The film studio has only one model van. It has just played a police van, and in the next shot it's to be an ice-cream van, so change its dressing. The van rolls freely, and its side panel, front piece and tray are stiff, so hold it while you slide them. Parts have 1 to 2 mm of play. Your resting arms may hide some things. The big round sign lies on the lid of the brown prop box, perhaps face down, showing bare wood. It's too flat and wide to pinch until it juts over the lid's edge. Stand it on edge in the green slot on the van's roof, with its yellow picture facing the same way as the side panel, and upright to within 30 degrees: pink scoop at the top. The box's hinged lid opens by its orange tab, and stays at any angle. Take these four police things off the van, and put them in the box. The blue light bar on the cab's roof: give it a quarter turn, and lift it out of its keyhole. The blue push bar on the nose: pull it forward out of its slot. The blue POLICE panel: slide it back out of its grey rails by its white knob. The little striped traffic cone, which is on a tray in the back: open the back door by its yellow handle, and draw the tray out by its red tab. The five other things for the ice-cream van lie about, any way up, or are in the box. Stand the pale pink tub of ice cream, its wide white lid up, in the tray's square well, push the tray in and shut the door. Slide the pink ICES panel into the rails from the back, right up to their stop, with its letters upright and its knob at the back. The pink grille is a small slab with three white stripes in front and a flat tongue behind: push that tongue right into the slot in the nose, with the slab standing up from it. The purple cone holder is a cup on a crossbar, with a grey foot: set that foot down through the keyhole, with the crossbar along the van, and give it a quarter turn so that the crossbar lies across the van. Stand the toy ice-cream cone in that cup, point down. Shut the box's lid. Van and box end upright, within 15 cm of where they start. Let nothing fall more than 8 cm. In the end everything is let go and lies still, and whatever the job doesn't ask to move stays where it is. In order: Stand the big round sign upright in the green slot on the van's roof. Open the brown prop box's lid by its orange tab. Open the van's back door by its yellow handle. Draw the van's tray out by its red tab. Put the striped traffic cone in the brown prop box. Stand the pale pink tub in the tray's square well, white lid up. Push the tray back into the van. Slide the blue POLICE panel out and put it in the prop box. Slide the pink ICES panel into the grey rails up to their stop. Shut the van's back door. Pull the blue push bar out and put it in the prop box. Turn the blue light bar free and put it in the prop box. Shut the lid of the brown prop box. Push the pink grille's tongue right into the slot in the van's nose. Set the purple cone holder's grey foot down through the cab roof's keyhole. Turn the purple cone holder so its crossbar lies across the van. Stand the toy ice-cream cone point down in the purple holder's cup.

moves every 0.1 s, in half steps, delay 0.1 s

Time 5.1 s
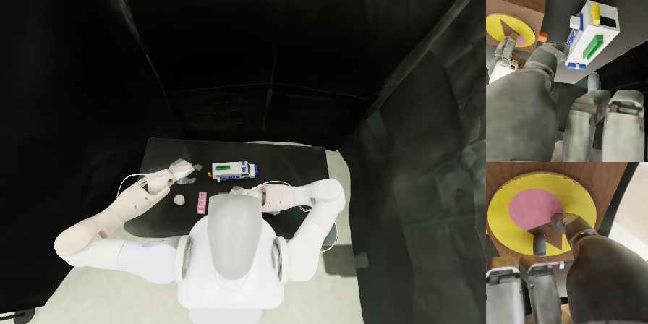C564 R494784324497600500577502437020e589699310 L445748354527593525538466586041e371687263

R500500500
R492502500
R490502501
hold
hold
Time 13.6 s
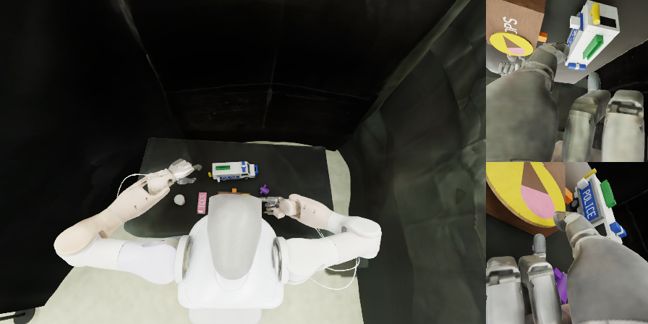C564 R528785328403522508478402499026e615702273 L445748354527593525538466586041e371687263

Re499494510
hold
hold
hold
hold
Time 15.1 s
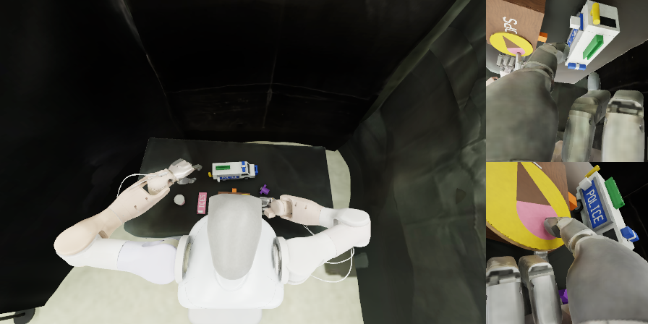C564 R518789330403521511479402501005e611706282 L445748354527593525538466586041e371687263

R504504498
R504504498
R502504498
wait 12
R502484500
R500466500
R500458502
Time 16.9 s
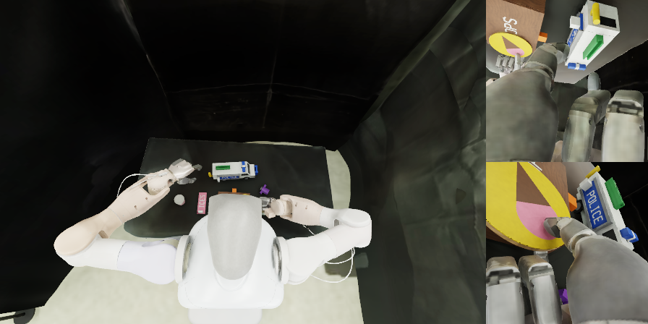C564 R518787329403522511478402502005e612705281 L445748354527593525538466586041e371687263

R500458502
R500476502
R500494502
hold
hold
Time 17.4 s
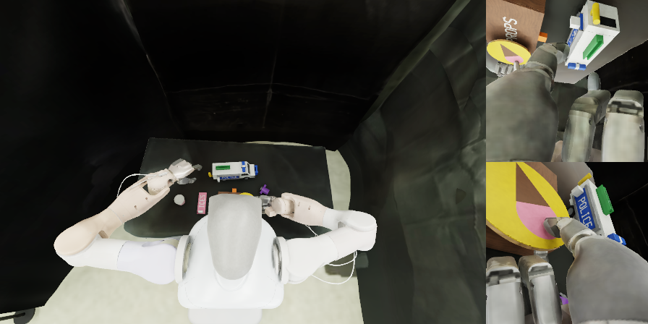C564 R518780329403522511478402502005e613702279 L445748354527593525538466586041e371687263

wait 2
R485472517514490493498
R472448532527482487498
R460428542535476480498
R455416548541470476498
R449414555547466473498
R447418557549464473498e460434568
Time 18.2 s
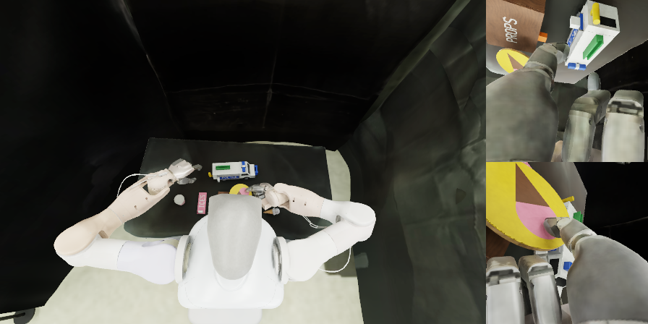C564 R509763340407538499465413466005e609696287 L445748354527593525538466586041e371687263

R443430559549464473498e446422573
R441438561550464469498
R441452559550462469498
R441464559553462471498
R441480557551462471498e408426549
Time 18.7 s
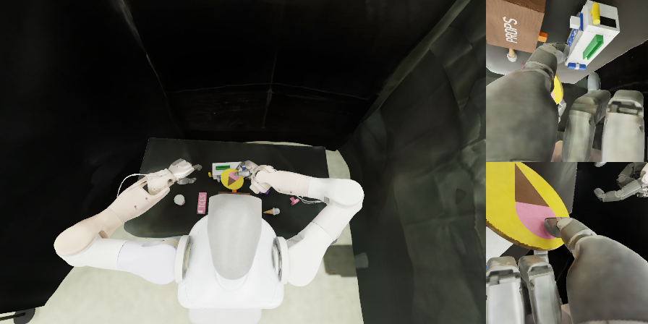C564 R493746357424564494466452419005e593679305 L445748354527593525538466586041e371687263

R441492557550462469498e398426543
R441502559552462469498
R441512557550462469498
R454512542539472476498
R466510530527480485498e435484511
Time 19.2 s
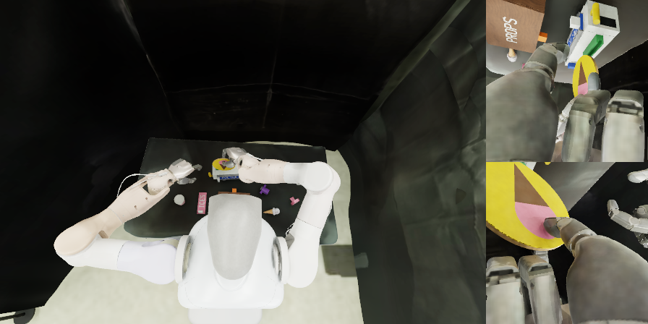C564 R478745373445583507492503400005e570668315 L445748354527593525538466586041e371687263

R483506515514488491498e460486504
R496500502
hold
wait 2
R502508500498500504498
R506514500496498506498
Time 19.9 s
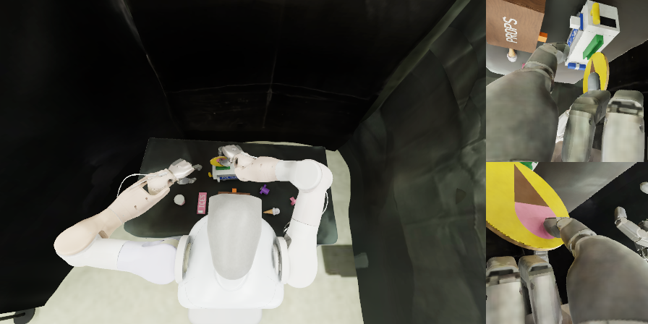C564 R474747376449585510500512401005e563666317 L445748354527593525538466586041e371687263

R504516500
R502516500
R500520500
R500524500
R500520500
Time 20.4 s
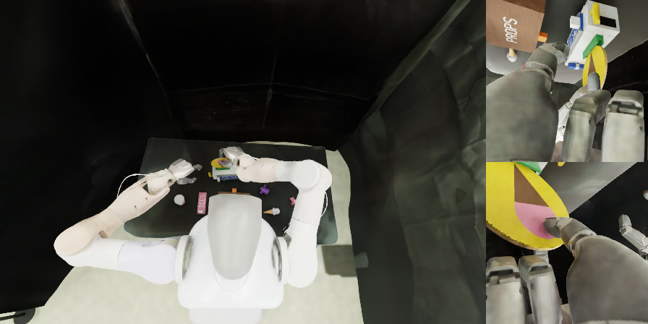C564 R475751376447584509501511401005e563669318 L445748354527593525538466586041e371687263

R498514500e488500503
R498506500e490496501
hold
hold
hold
